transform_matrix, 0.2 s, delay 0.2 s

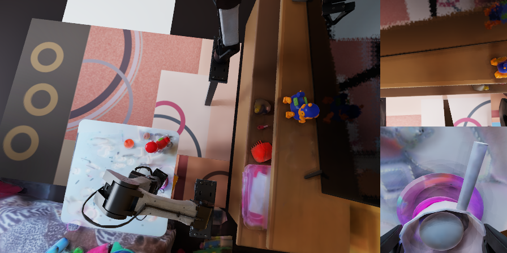R -221 -261 52, 1 0 -100, 41 91 0, 68. L 274 347 592, 46 -3 -89, -1 -100 3, 98. Camera -74 -136 1091, -2 16 -99, 99 13 0
right matrix: -0.914 0.405 0.006 -0.221 0.405 0.914 -0.005 -0.261 -0.008 -0.002 -1.000 0.052; gripper: 0.068
left matrix: 0.887 -0.012 0.462 0.274 0.003 -1.000 -0.031 0.347 0.462 0.029 -0.887 0.592; gripper: 0.098

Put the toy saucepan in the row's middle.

right matrix: -0.914 0.405 0.019 -0.221 0.405 0.914 -0.006 -0.261 -0.020 0.002 -1.000 0.070; gripper: 0.062
left matrix: 0.886 -0.012 0.463 0.274 0.002 -1.000 -0.031 0.347 0.463 0.029 -0.886 0.592
